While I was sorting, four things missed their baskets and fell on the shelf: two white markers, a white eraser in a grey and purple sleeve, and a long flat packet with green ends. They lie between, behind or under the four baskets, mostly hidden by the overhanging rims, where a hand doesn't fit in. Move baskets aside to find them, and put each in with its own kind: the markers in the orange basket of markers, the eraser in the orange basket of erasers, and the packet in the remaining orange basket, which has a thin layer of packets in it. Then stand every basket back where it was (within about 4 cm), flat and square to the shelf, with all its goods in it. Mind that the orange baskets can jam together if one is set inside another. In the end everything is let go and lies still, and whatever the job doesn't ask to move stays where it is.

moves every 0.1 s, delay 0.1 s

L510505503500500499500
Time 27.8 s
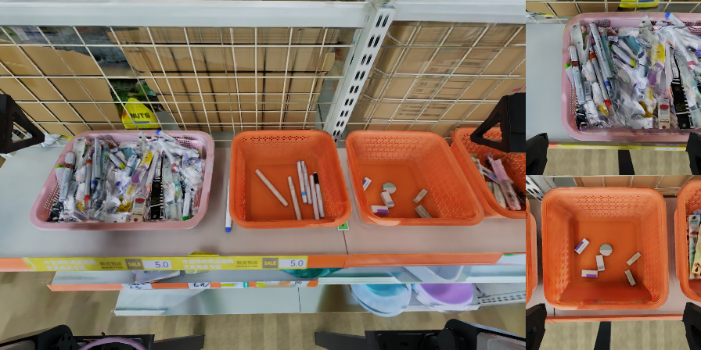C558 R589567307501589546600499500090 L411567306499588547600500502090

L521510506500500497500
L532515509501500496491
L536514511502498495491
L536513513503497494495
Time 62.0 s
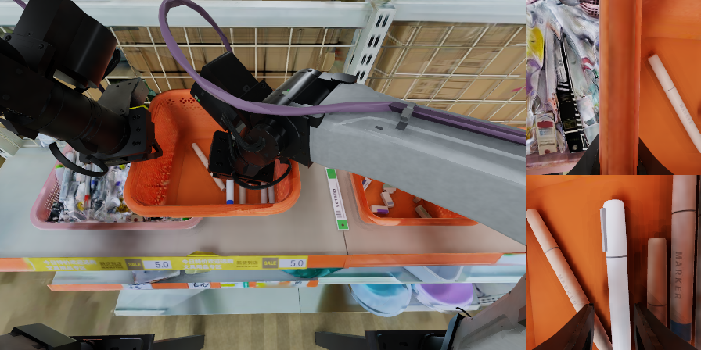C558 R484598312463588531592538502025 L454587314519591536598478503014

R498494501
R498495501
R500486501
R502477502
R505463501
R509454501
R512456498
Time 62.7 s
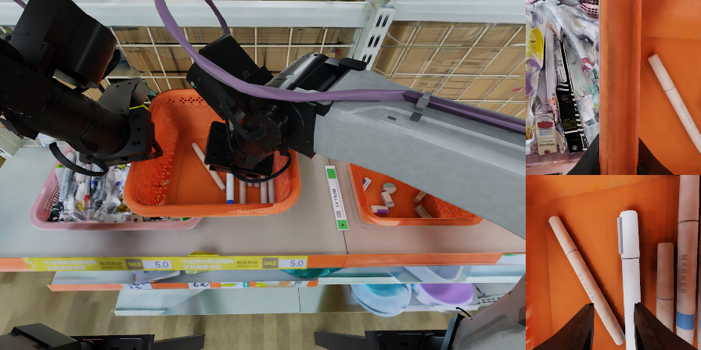C558 R483589313461586533591541503025 L454587314519591536598478503014

R515458496
R519461496498499497500
R520461496497499496500
R517477496496499496500
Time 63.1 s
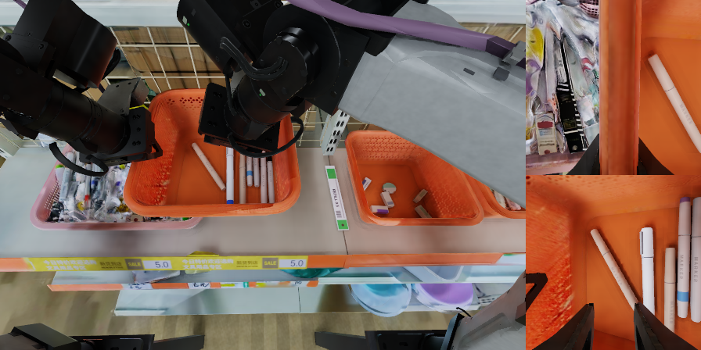C558 R484575313459584535590543503025 L454587314519591536598478503014

R516483494496498495500 L490500500
R516487493495498494500 L479500499
R520492496496498495500 L466500498
R526499498497498496500 L459500495
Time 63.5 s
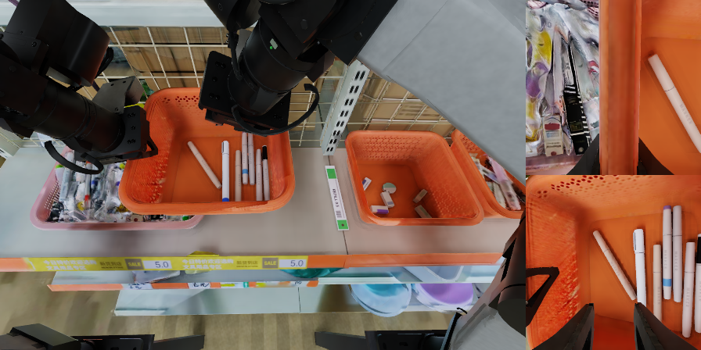C558 R487565314460585535591542503025 L448587316517591537598479506014

R531509497497498495500 L460500491499503499490
R538506497499498496500 L463503487498505499490
R542499498503497499500 L466506485496506498490
R546496501505497501500 L467508483495507498490
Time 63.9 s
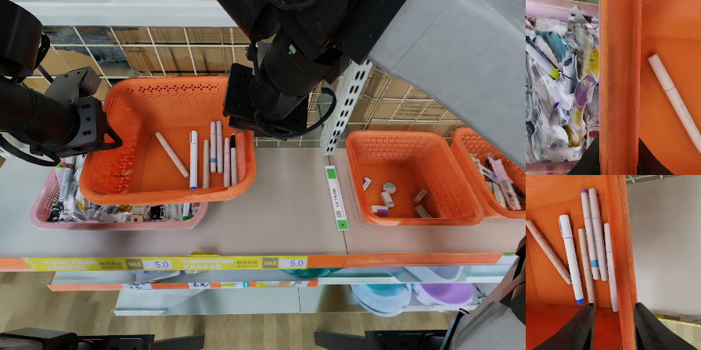C558 R498573314468590530594534499025 L432585318515590541598480508014

R533491503506497503500 L480508483495507497490
R529493504506496503500 L481507484496507497490
R529498505506496502500 L479506485496507496490
R539504504505496500500 L473506485496506495490
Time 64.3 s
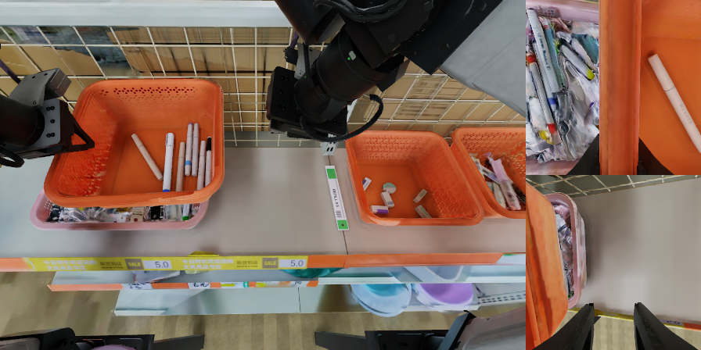C558 R509575315469589533594533500025 L421585317515590541598481507014

R531499503505497501500 L480506487495505496490
R529496503506496501500 L483506489495507495490
R531498503506496501500 L481505491496507495490
R538503503505496500500 L475504490496506494490
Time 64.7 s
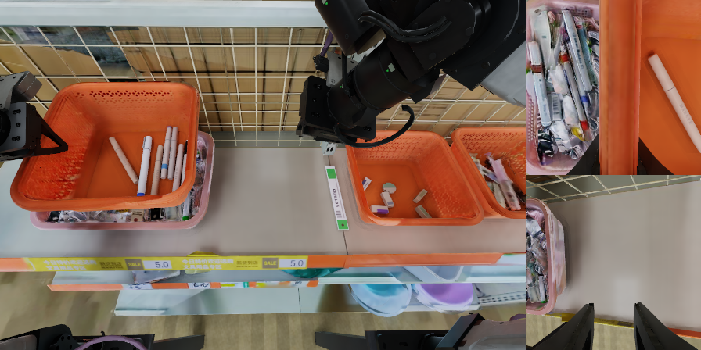C558 R520578317471589535595531500025 L410586316514591540598482507014

R531500503504497500500 L482504490496505494490
R529499502505496500505 L492504490496506494490
R530501502505495500505 L499504489496506493490
R538505501505495500500 L498504489496506492490
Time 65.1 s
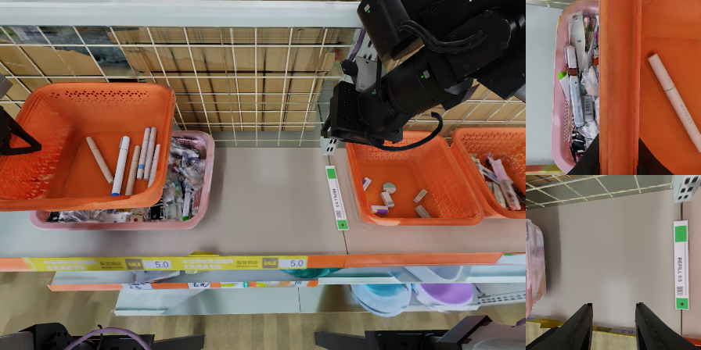C558 R532581318474589536596528500030 L400586316513591540598484506014

R530501502505496500500 L499504490496504492490
R528500501506495500500 L505505490496504492490
R529501502506494500500 L513505490496504492490
R536505501505495500500 L515504490496504492490
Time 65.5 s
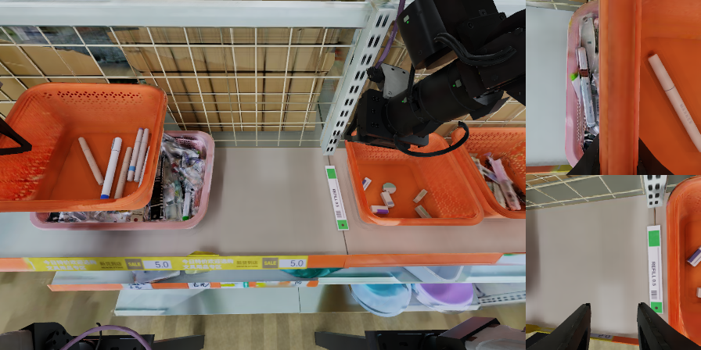C558 R543584320476589538597526500030 L397586316513591540599484505014

R529501502505496500500 L514504490496503492490
R526501501505494500500 L514504490496502492490
R528502502506494500500 L514504490496502491490
R535506502506495500500 L514504490496502491490
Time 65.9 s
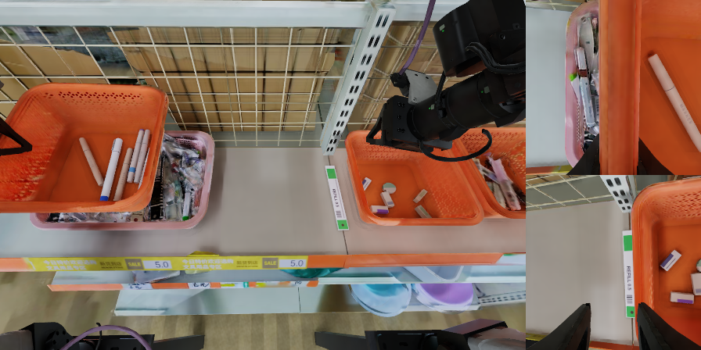C558 R554587321479589540597523499030 L397586316513591540599484504014

R528503501505495500500 L514504490496502491490
R525502501506494500500 L514504490496502492490
R527502503506494499500 L513505490496502492490
R534506502506495499500 L512504491496502493490
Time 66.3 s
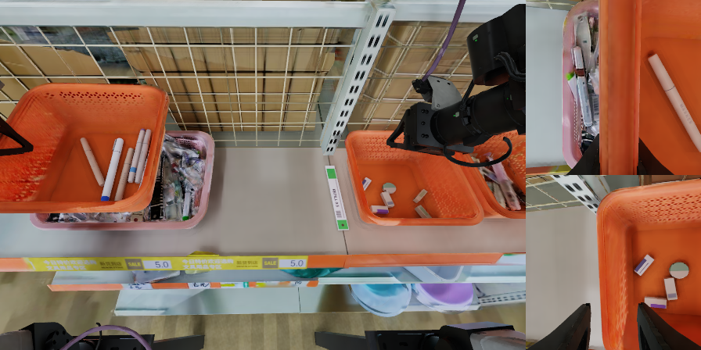C558 R567591323481589541598521499030 L398586315515591539598482503014

R526502502505495499500 L511504492496501494490
R525503502505494499505 L510504492496501494490
R527504503506493499505 L510504493497501494490
R534509504505494499500 L510504493497501494490
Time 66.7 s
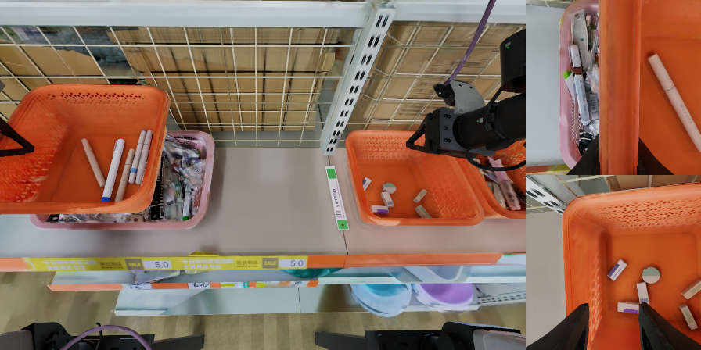C558 R578592324483588544598519500034 L398586315515591539598482503014

R526509503504495500500 L509504493497501494490
R524510504504494500500 L509504493497501494490
R526511504504494500500 L509504493497501494490
R534512505504495499500 L509504493497501494490
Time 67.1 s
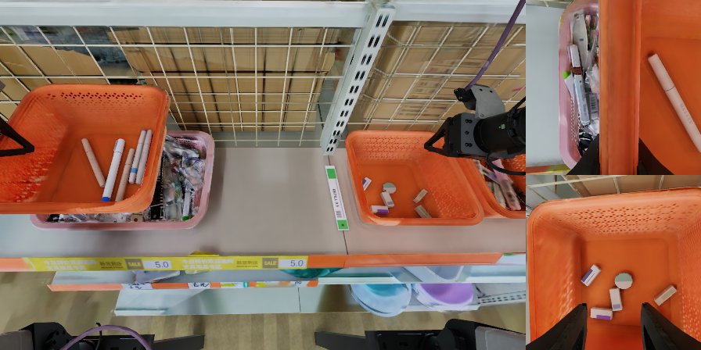C558 R589596325486587546599516500034 L398586315516591539598482503014

R525510504504495499500 L509504493497501494490
R523509504504494499500 L508504493497501495490
R526509505505494500500 L506504495497501496490
R532511505504495500500 L504504496497501498490
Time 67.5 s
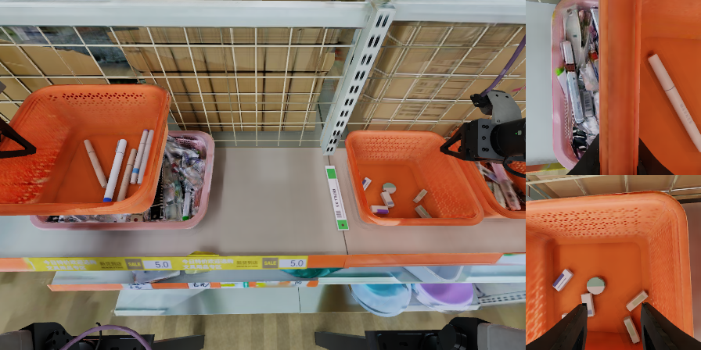C558 R600600326488587547599514500034 L400586314519591538598478503014

R527508505504496500500 L503504497
R518507506504494500500 L502503498
R513504507505494500500 L502502498
R513504507505495500500 L501502498
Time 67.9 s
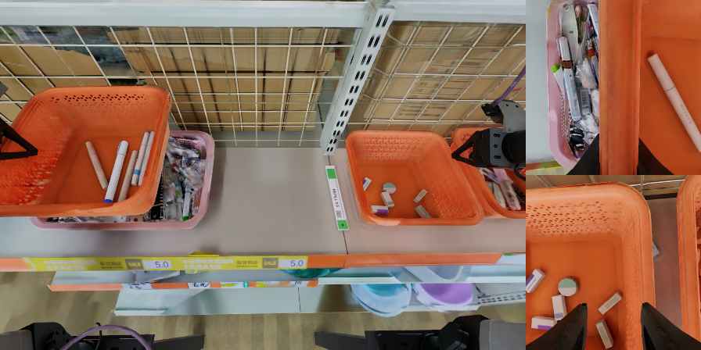C558 R608605326488588546599513500034 L400586314520591537597477503014

R512504506505496501500 L502502498
R509502505504496501500 L501502499
R504499504504496501500 L501502499
R500500503503497502500 L501502499
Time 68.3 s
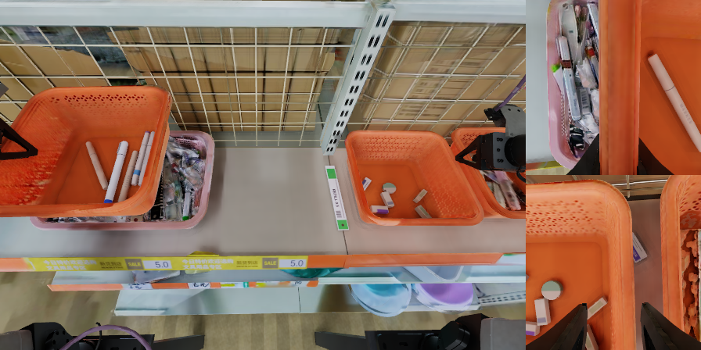C558 R612608327489588547599512501034 L400586314520591537597477503014

R498500503503497502500 L501502499
R498503502502497503500 L501501499
R497506501501497504500 L501501499
R497508500501498504500
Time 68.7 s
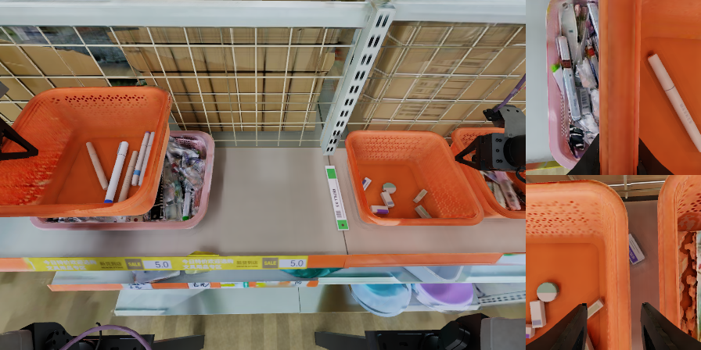C558 R613609328489588547599512502034 L400587314520591536597477503014

R497505500502498503500
R496502499502498503500
R496501498502498503500
R496501498501498504500
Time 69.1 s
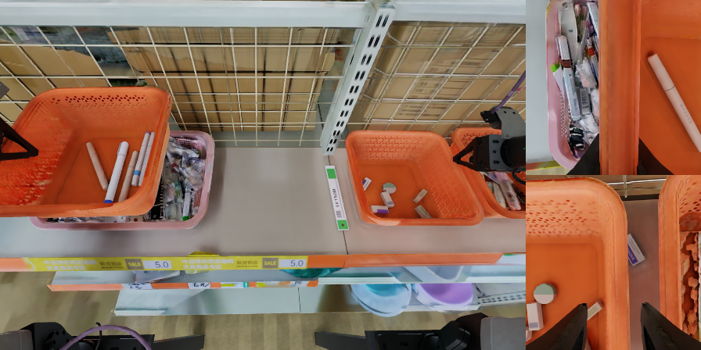C558 R613610328489588547599512502034 L400587314520591536597477503014

R496501498501498504500
R495501497501498504500
R495501497501498503500
R495500497501498503500
R496500497501498503500
R496500497501498503500
R495500497501498503500
R495500497501498503500
R495500497501498503500
R495504497500498504500
R495507497500498505500
R496514497497498505505
R496521496495498506505
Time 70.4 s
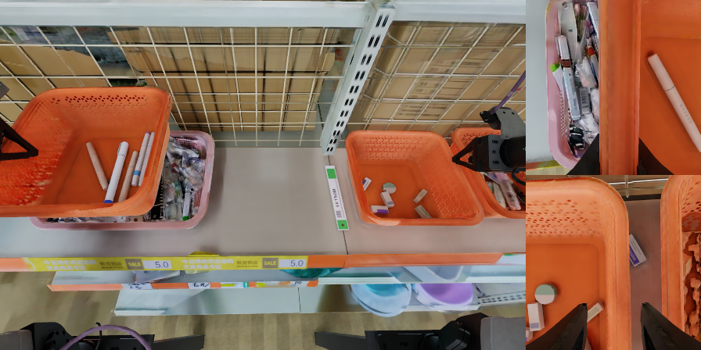C558 R613612328487588546599513502037 L400587314520591536597477503014

R496525495494498506500
R496522495495499506500
R496516496496499505500
R496514496497499505490
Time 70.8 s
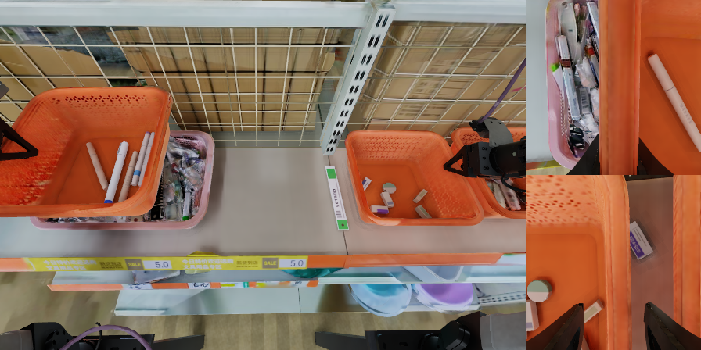C558 R613619327484590540598517502039 L400587314520591536597477503014

R496513496497499505490
R495511496498499505494
R495510496498499505500
R495508497499499504500
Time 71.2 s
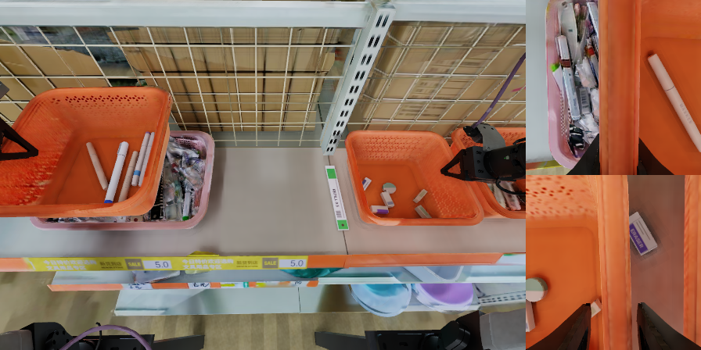C558 R612622327482591537598519501029 L400587314520591536597477503014

R495509497498499504500
R496510496498499504500
R496509496498499504500
R496507496498499503500
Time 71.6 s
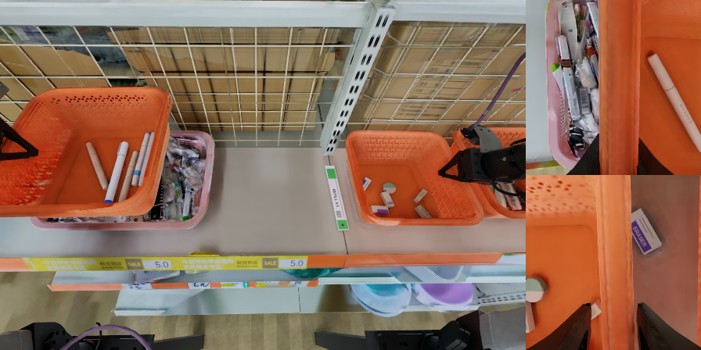C558 R612624327480591536598521501029 L400587314520591536597477503014

R497504497
R497503497
R497503497
R497503497
R497503497
R497502497
R497502497
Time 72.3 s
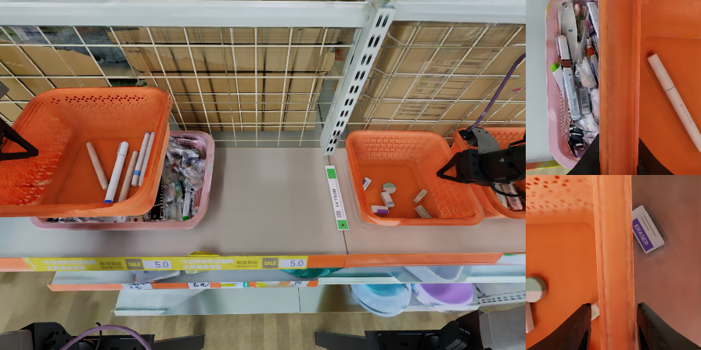C558 R612625327479591535598522501029 L400587314520591536597477503014

R498501497
R498501498
R498501498
R498501498
R498501498
R498501498
R499501498
R499501498
R499500498
R499500498
R499500498
R499500498
R499500498
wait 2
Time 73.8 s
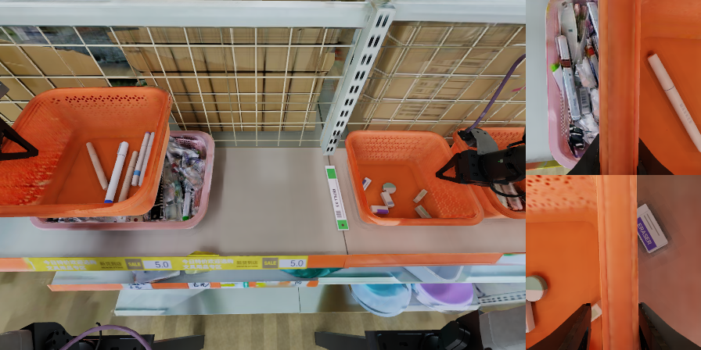C558 R611625326478591535597523502029 L400587314520591536597477503014

hold
R500499500501500500470
R500499500501500500470
R500499500501500500487
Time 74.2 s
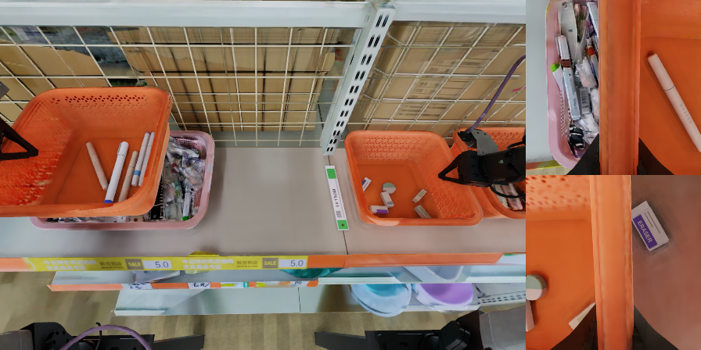C558 R611626326478591535597523502013 L400587314520591536597477503014

R500499501501500500487
R500499501501500500487
R500492500
R500486499
R500473496
R500461493
R497448486
